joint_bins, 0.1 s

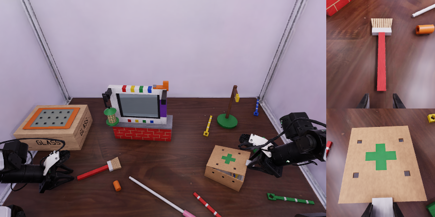R joints 5 60 39 -47 -27 -51, 215 -309 112, 31 47 -83, 86 -50 3, 25. L joints 20 75 23 -30 50 79, 208 338 42, 35 -69 -63, -89 -45 0, 30. Camera -158 -20 663, 77 2 -64, 2 -100 -1

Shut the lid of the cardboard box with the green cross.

127 129 126 130 127 128 62 128 128 128 128 128 128 81
